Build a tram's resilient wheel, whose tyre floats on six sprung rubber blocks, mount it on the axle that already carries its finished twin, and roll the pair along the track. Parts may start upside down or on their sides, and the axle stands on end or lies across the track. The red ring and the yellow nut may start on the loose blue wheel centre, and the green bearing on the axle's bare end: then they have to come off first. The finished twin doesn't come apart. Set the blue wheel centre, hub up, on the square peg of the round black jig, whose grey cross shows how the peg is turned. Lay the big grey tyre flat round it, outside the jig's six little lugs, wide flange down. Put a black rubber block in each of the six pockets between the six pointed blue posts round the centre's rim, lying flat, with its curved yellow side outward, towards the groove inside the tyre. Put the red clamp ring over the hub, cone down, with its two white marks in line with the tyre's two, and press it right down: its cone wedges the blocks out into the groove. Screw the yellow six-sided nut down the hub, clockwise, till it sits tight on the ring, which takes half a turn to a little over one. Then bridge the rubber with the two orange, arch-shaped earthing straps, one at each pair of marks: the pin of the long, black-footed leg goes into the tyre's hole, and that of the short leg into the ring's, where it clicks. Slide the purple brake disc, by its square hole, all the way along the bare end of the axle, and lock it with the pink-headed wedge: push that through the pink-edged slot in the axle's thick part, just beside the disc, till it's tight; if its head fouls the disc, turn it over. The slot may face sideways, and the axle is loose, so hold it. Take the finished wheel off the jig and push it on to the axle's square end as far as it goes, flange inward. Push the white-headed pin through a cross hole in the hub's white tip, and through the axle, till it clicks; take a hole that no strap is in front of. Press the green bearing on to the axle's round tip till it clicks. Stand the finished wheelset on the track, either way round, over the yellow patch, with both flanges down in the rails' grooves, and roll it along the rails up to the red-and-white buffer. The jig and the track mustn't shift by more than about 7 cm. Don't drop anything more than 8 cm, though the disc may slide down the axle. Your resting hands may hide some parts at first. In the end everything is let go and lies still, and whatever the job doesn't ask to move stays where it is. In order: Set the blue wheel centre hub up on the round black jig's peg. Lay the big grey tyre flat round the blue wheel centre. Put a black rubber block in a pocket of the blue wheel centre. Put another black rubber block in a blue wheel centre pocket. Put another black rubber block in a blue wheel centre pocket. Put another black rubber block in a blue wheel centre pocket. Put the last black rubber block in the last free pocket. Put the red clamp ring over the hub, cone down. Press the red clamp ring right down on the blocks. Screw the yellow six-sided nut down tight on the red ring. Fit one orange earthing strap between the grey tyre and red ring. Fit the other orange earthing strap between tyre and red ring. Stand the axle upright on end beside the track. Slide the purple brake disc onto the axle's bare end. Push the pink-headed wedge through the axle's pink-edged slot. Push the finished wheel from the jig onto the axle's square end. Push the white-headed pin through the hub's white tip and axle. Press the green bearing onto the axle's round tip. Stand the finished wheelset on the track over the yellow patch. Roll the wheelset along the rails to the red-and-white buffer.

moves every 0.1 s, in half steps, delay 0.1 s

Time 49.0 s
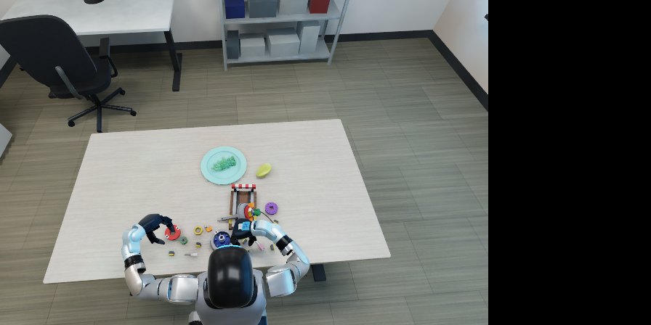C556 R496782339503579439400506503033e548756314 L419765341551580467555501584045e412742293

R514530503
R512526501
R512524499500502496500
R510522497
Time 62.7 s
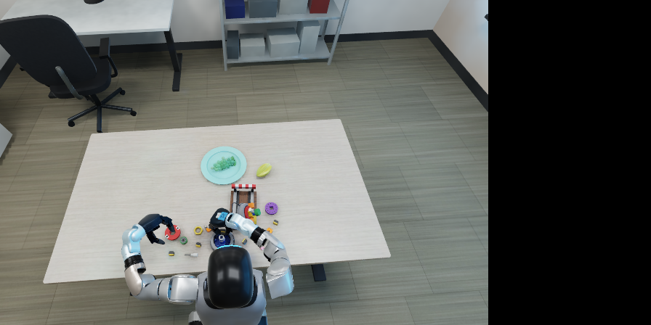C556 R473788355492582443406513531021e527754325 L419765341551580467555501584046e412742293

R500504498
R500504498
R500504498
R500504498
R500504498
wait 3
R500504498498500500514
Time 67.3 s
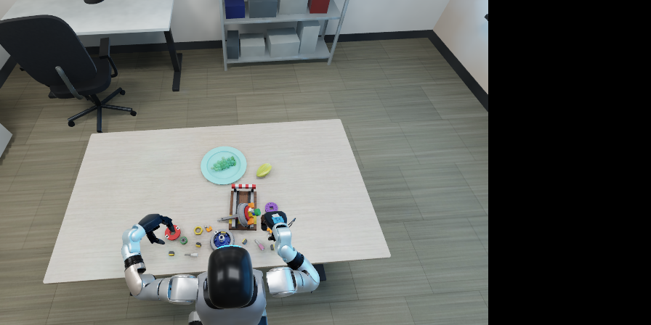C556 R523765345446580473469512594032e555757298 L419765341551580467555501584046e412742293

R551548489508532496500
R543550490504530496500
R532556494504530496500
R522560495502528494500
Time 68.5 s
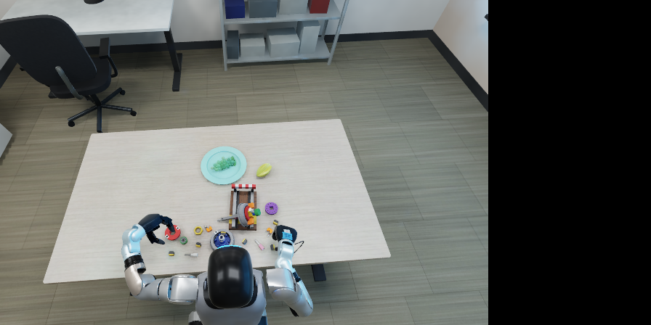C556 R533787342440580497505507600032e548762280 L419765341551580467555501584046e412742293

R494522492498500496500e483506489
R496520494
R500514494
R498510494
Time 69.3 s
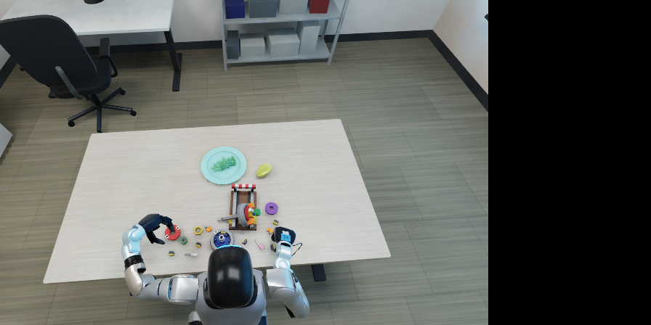C556 R532790342441581498506507600032e545763279 L419765341551580467555501584046e412742293

R496502494
R496502494
R496502494
R498502494
R498502494
R498502496
R498500496
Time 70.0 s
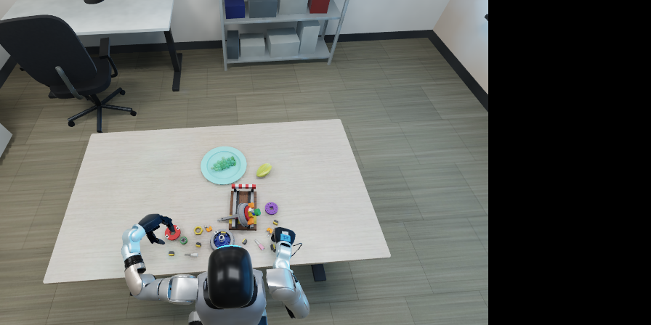C556 R532790341442581497506508600032e545763279 L419765341551580467555501584046e412742293

hold
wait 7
R502504502500502500500
R504508504
R500518504
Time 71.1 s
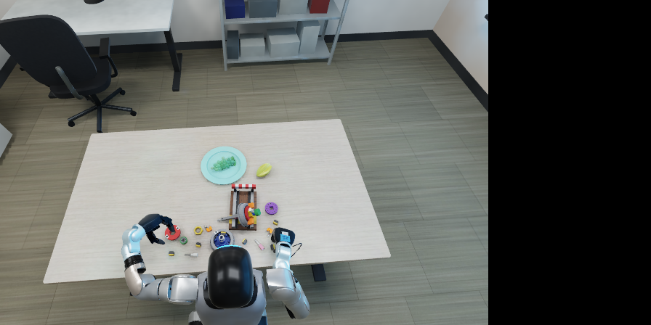C556 R532791341442581496505508600032e545763279 L419765341551580467555501584046e412742293

R496522504
R492522502
R492514500
R492512500
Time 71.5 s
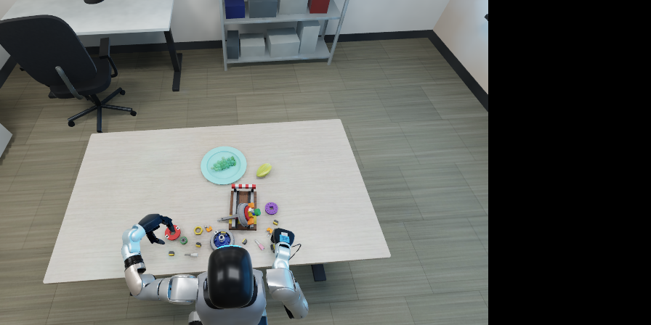C556 R531794341443582497506508599033e544764279 L419765341551580467555501584046e412742293

R492514502
R492518500
R492518500
R492512500
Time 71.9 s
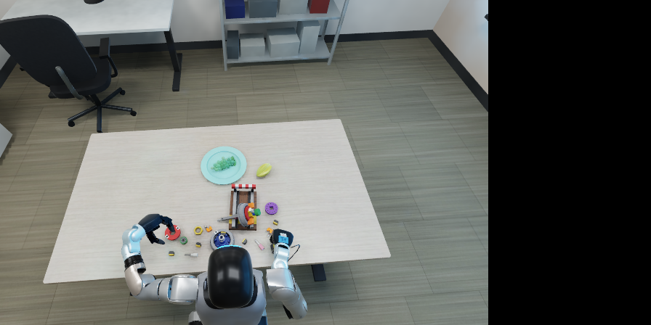C556 R530796341443582497506508600033e543764278 L419765341551580467555501584046e412742293

R494508500
R496504502
R496502502
R496502502500500504475
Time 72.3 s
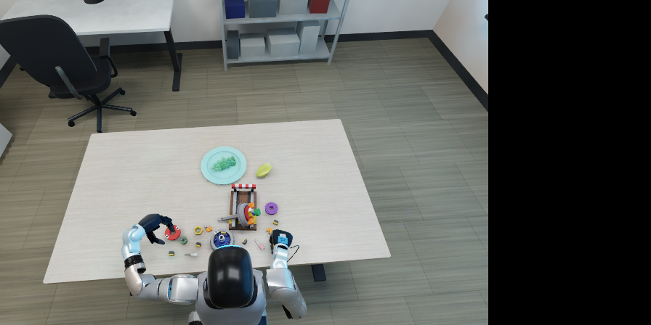C556 R530797341443582497506508600033e543764278 L419765341551580467555501584046e412742293

R496502500500500504475
R496502500500500504483
R500502500500500502492
R500502500500502502492
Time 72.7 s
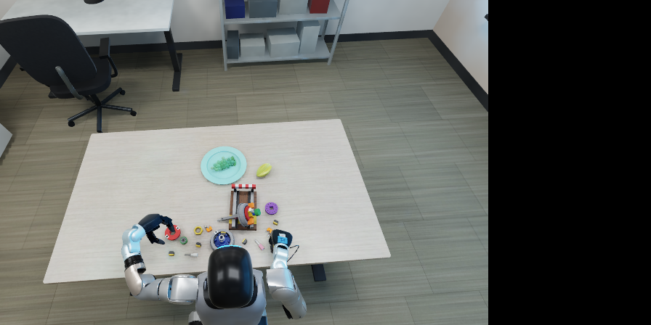C556 R530797341442582497505508600021e543764278 L419765341551580467555501584046e412742293

R500502500498502502492
hold
hold
hold
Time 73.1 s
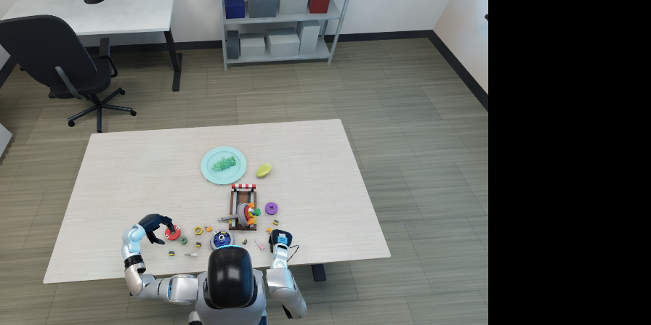C556 R530797341442581497505508600021e543764279 L419765341551580467555501584046e412742293

hold
R500482500
R500462500
R506442502502498500490
R512432507504496498490
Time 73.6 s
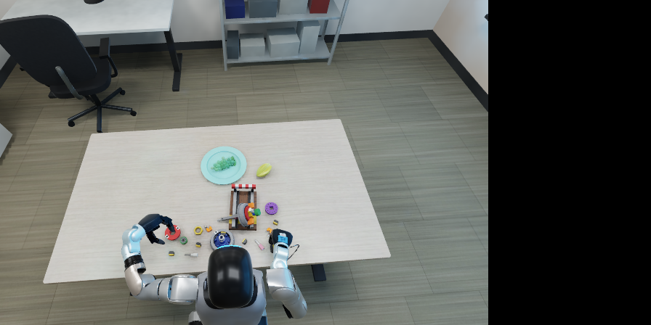C556 R529794341441580495506510599021e544764280 L419765341551580467555501584046e412742293

R493412512504490498490
R471394519504486498490
R449410517504488498490
R437440511502490498490
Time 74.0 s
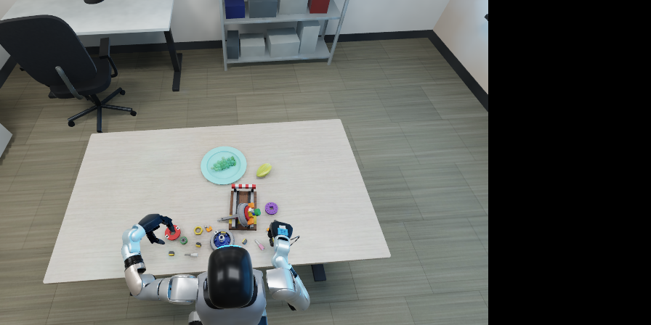C556 R527778344441581493499508600021e546764286 L419765341551580467555501584046e412742293

R440464507500494498490
R435474509500492496490
R431482510498492496490
R445490509498494494490
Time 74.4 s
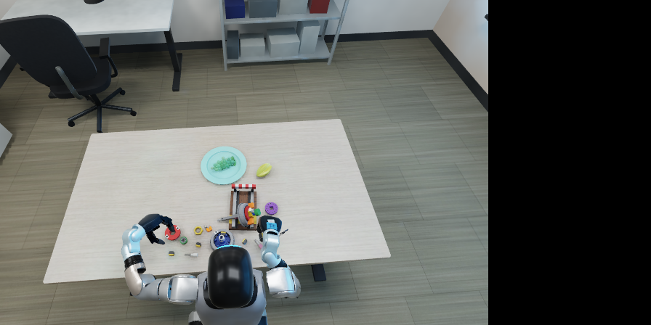C556 R515770346441580490494508599021e539766296 L419765341551580467555501584046e412742293

R441496509500494494490
R433498509500494494490
R443498509500494496490
R443504509502494494490
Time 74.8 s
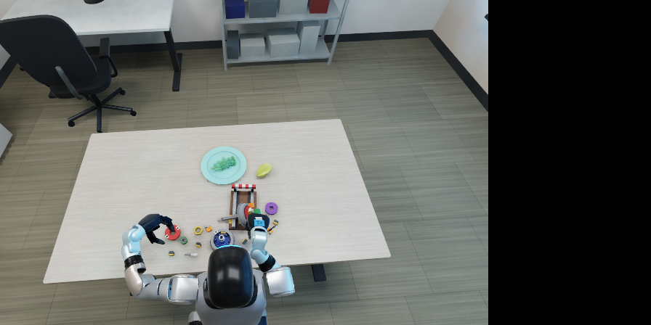C556 R503769348442580487490509599021e529767302 L419765341551580467555501584046e412742293

R433510511502492496490
R440508507502492498490
R440518505500494498490
R440524505502494498490
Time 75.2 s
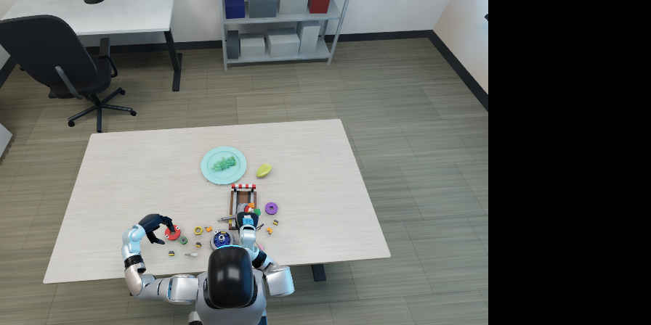C556 R494771349444581485487509599021e525765307 L419765341551580467555501584046e412742293

R452520506502494498490e475492515
R460524504502492498490e487492515
R464526502502492498490
R462528500500492500490
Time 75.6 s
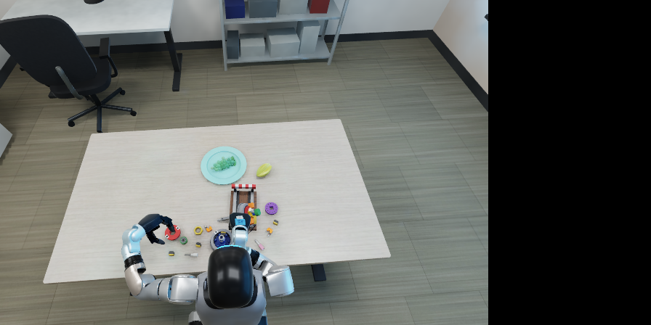C556 R486775350445582484484509598021e521765308 L419765341551580467555501584046e412742293

R472518501502494500490
R480516501
R486516501e501496510
R486516499e503496510
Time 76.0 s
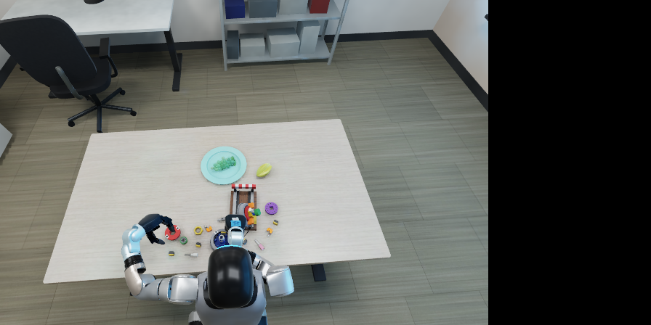C556 R482779350445582483483509598021e519764308 L419765341551580467555501584046e412742293

R488514499
R488514499
R490514499
R488512499
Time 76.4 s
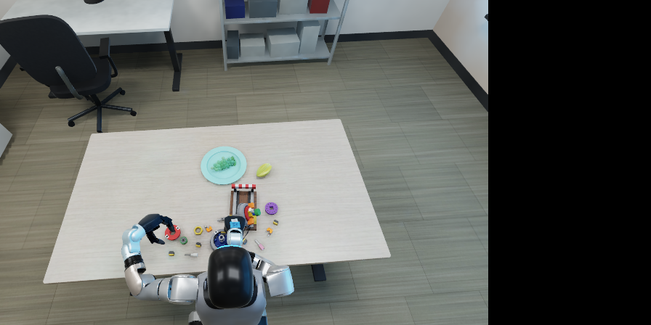C556 R482782350445582483483509598021e519764308 L419765341551580467555501584046e412742293

R490506499
R492500502
R494498502
R494496500
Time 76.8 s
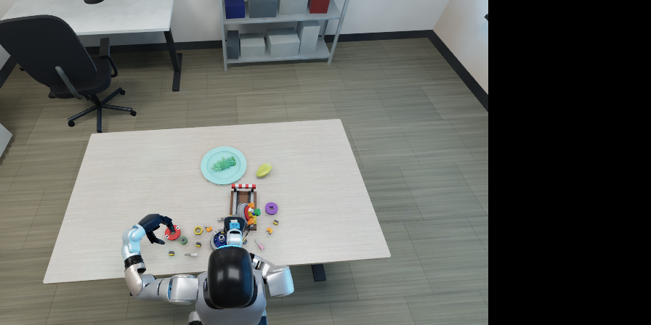C556 R481784350445582482482509598021e519765308 L419765341551580467555501584046e412742293

R494496502
R494496502
R494496502
R494496502
R494496502
R494496502
R494496500
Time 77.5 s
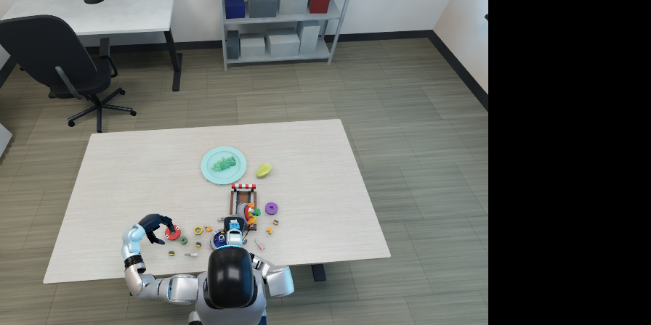C556 R481784350445582482482509598021e519765307 L419765341551580467555501584046e412742293

R494496500
R496496502
R494498502510492505490
R492502504520486507490
R492504502524482509490
R490502503525482511490
R492500502516488507490
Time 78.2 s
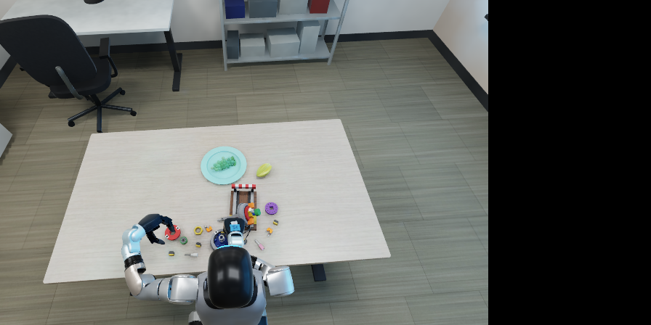C556 R481785350444582487476499597021e521766305 L419765341551580467555501584046e412742293

R492496502510494505490
R494500502506498502490
R496508500
R496510500
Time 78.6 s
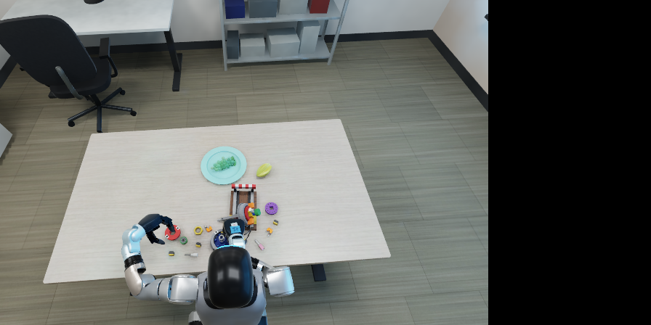C556 R480786350442581489473493596021e523767303 L419765341551580467555501584046e412742293

R496506502
hold
R500502496
R502502492
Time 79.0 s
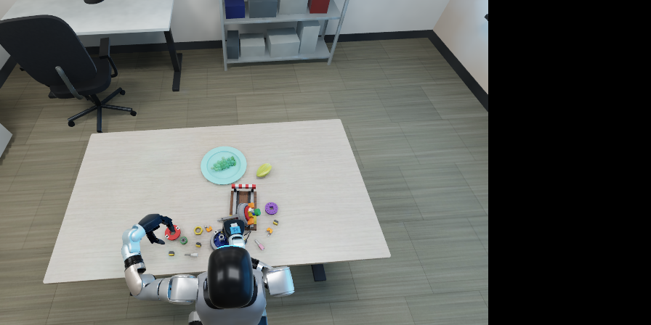C556 R480787350442581490473492596021e523767302 L419765341551580467555501584046e412742293

R500500492
R500500494
R500504500486498493490
R498508502475498487490
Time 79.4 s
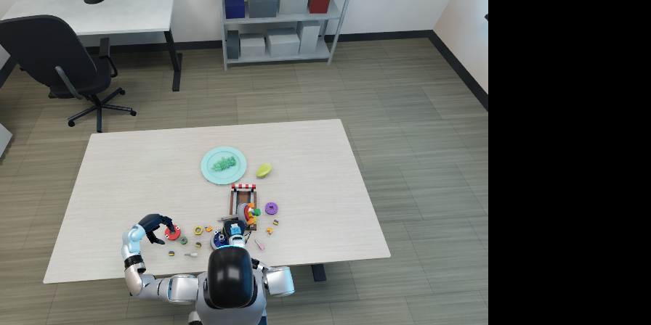C556 R480787350442580489472494596021e523767302 L419765341551580467555501584046e412742293

R498506502481500489490
R500504500490502493490
hold
hold
